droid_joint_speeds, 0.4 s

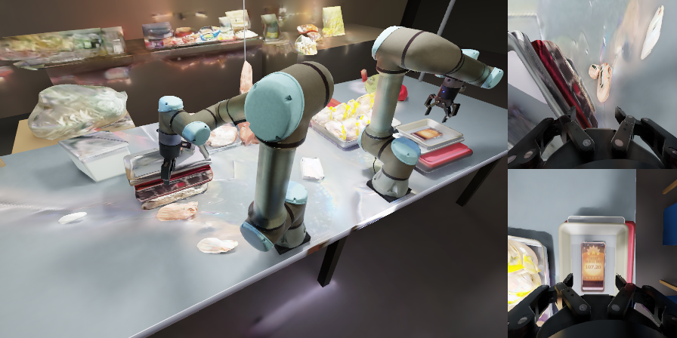R joints 0 -100 117 -107 -90 -177, 132 -683 215, 0 1 -100, -100 5 0, 88. L joints 114 -95 123 -127 -80 -40, 338 627 172, 6 21 -98, -91 42 4, 83. Camera -483 666 813, 70 -35 -63, -45 -89 0

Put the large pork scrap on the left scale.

[0.00, 0.00, 0.00, 0.00, 0.00, 0.00, 0.00, 0.20, -0.09, 0.21, -0.20, -0.13, 0.32, 0.05]
